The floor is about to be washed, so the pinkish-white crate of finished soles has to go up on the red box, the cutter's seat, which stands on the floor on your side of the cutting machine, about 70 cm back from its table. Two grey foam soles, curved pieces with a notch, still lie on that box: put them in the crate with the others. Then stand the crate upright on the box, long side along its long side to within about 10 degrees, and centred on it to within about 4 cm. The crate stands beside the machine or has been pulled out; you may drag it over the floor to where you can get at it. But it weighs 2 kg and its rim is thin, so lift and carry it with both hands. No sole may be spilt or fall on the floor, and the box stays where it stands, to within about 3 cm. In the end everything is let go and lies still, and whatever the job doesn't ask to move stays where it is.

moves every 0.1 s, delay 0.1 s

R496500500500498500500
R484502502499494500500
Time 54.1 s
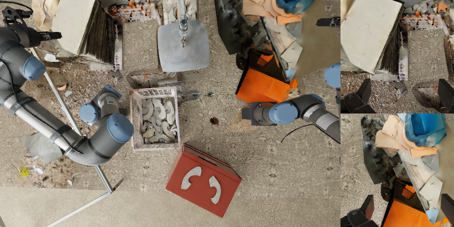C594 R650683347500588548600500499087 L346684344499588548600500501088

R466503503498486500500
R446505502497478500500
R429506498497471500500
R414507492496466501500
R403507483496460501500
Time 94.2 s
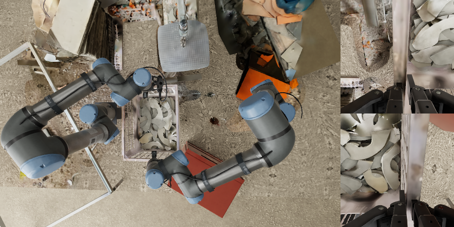C594 R458739183482598499502499400007 L444744288482598500501500400009

R503485500 L504486499
R503484500500500502493 L504485499500501502492
R502485500500501502493 L504485499
R502484500 L504486499500501502492
R502485500 L503486499
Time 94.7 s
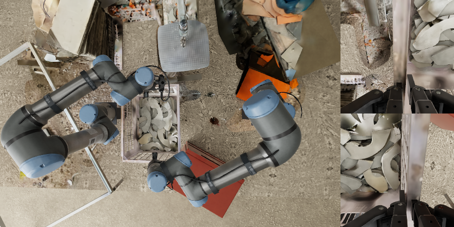C594 R459733182480598499501499400007 L446738288480598500501500400009

R502485500501500501493 L503486499500501502491
R501489500 L502491499
R500494500 L501496499
hold
hold
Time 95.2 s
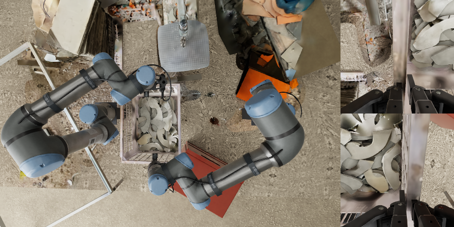C594 R459729182479598500501500400007 L447734288478598500500500400009

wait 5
R500494502 L500494501
R501488503 L501489502
R501484504 L501484503
R500484504499501501493 L501484504499500501491
R500485505 L500485504
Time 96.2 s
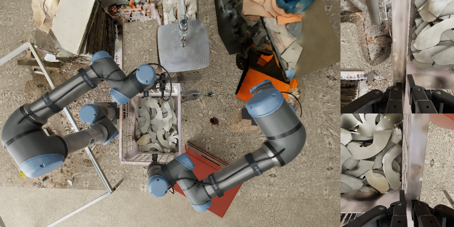C594 R460723183478598499501500400007 L447729289477597500500500400009

R500485504 L501485503
R501485503 L501485502
R501484503 L501484502
R502484503 L501484502
R502484503 L501484502
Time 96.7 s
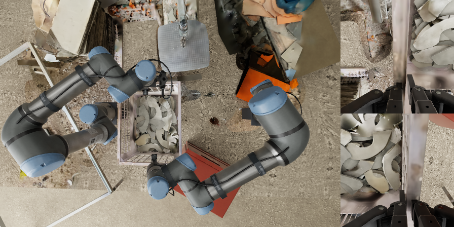C594 R461716184478597499500499400007 L448722290477597500500499400009

R502484502500499501493 L501484501
R503485501 L501485500500499501491
R504484500 L501485499
R504484500 L502485499
R504485500 L502485499
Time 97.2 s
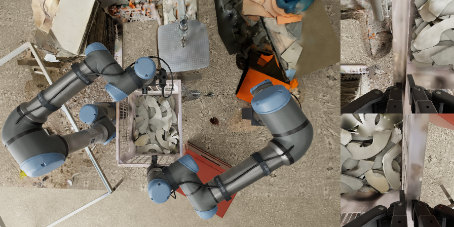C594 R462710184477597499501499400007 L448716290476597499500500400009

R505486499500499500493 L502486497499499500491
R506486497 L502486496
R506485496499498501493 L502487495499498500491
R506486497 L502486495
R507486497 L502487495
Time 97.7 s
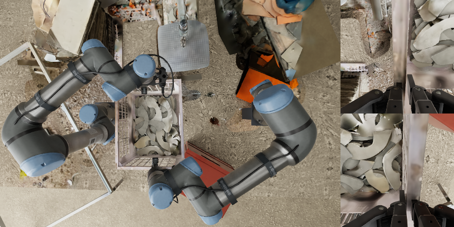C594 R464703183476597498503498400007 L449709288476597498502499400009

R508489495500498500493 L502488493500498500491
R509489494 L502489491
R509489493500497500493 L502490491500497501491
R509489493 L503489491
R509489493500498500493 L503490491499498500491
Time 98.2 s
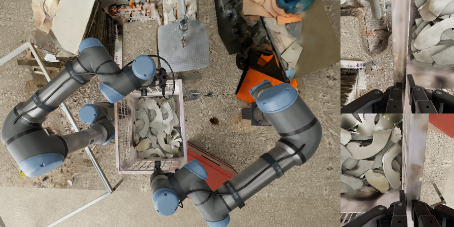C594 R469697180476597497506498400007 L450704285475597498505499400009

R510491492500498500493 L502491490499498500491
R511492491500497501493 L502493488499497500491
R511494490 L502493487
R511494490500497500493 L503494487500497500491
R510495491 L502493488
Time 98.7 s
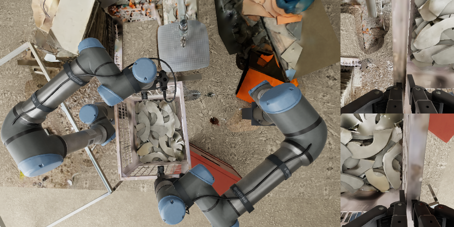C594 R473693176476597496510498401007 L451700280475597496509498400009

R511496490500497500493 L502495487500497500491
R512496490500497501493 L502496486500497500491
R512498489500497500493 L502497485500497500491
R512498489500497500493 L502496486500497500491
R511499490 L502496486
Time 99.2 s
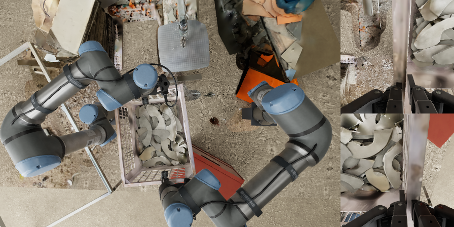C594 R479691171475597495514498401007 L451699274474597495514499401009

R512499489500497500493 L502497485500497499491
R511500489500497500493 L502499485500497499491
R512501489501497500493 L501500484500496500491
R511502489501497500493 L502500484
R511502489 L501500484500497500491
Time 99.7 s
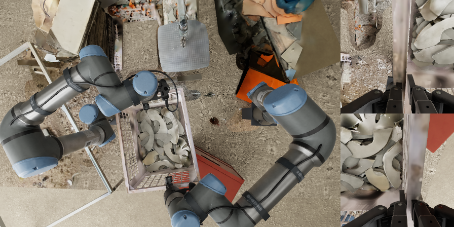C594 R483691166475597494518499402007 L452698267475597494518499402010

R512502489500497500493 L502500485
R512502489500497500493 L502501484499497500491
R511503489500496500493 L502502484499497500491
R511504488500497500493 L501502484499496500491
R511504489500497500493 L502502484500497500491
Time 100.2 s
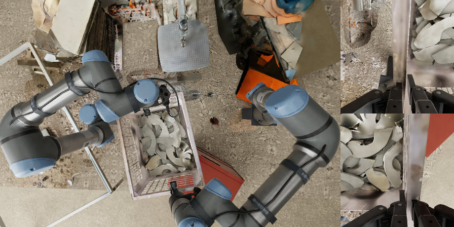C594 R488691161476597493523499403007 L452699261475597493522498403009

R511503489 L502502484500497500491
R511503489500497500493 L502502484
R512504489500497500493 L502503484500497500491
R512504489500496500493 L502502483500497499491
R511504489 L501503483500497499491
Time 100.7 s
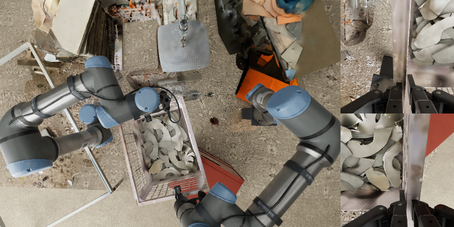C594 R493692155476597492527499404007 L453700254475597492527499404009

R511503489500497500493 L501502484500497500491
R511504489 L502503484500497500491
R512504489501497500493 L502503484500497500491
R512504489501497500493 L503503483499497500491
R512504489500496500493 L502502484500497500491
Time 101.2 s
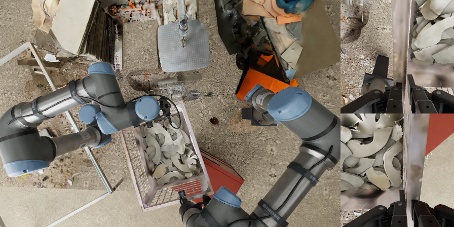C594 R498693150476597491531499405007 L454701247476597491531499405010

R512504490500497500493 L502503484500497500491
R512504490500497500493 L503503484500497500491
R512504490500497500493 L503503483499497500491
R513504490500497500493 L503503483499497500491
R512504490500497500493 L503502484500497500491
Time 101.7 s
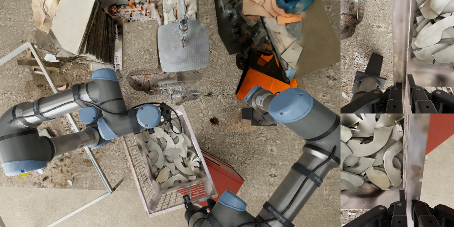C594 R504694145476597490536499407007 L455702239476597490535499406009

R512504490501497499493 L503503483500497500491
R512504490501497500493 L503503484500497500491
R513504490501497500493 L503503483500497499491
R513506490500497500493 L503503483500497500491
R512504490500497500493 L503503484500497500491
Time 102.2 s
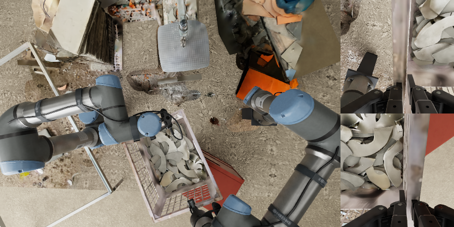C594 R510695141477597489540500408007 L456703232477597489540499408009

R513504491500497500493 L504503484499497500491
R513504491500497500493 L504503484499496500491
R513504491500496500493 L504503483499496500491
R513504491500496500493 L504503483500496500491
R513504491500496500493 L504503484
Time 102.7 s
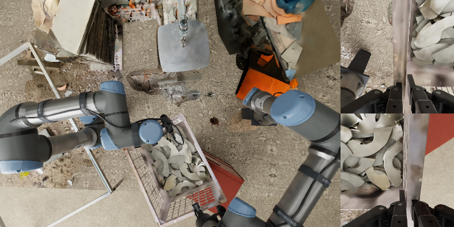C594 R516696136478597488546499411007 L457704224477597488545499411009

R513504491 L504503484500497500491
R513504492500497500493 L504503484500497500491
R514504492500497500493 L505503484500496500491
R514504492500496500493 L505503484500497500491
R513504491500497500493 L505502484499497500491
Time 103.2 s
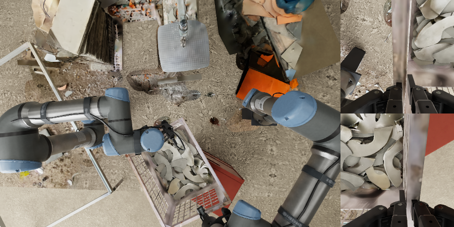C594 R522697132478597486550499413007 L459705217478597487549499413010

R513504492500497500493 L505502484499497500491
R514504492500497500493 L506502484500496499491
R515504493500496500493 L506503484500496499491
R514504492500496500493 L506503484500497500491
R514505493501496500493 L505503484499497500491
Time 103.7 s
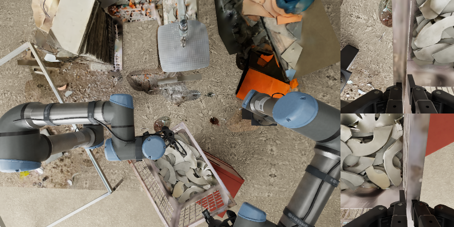C594 R528698128479597485554499416007 L460706211479597486554499416010

R514505493501497500493 L505503484500497500491
R515505494501497500493 L506503485500496500491
R515504494500497500493 L506503485500497500491
R515504493500496500493 L506502484499496500491
R514504493500496500493 L506502484499497500491
